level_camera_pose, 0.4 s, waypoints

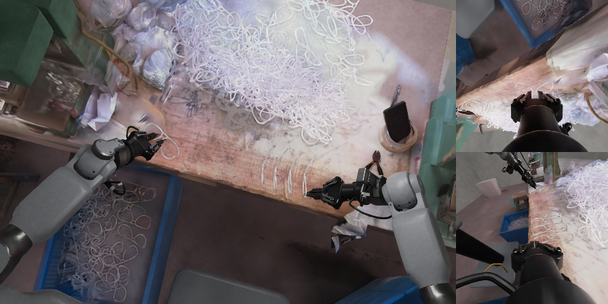R 246 1434 254, -74 67 7, 27 19 94, 3. L -189 1413 421, 44 77 46, -71 0 70, 20. Camera 1471, 1 97 26, 100 -1 0
R562859313426567507527519594003 L453853355544577546429500570020

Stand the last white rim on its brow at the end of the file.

R560859314426567506526520594000 L453853355544577545429500570010
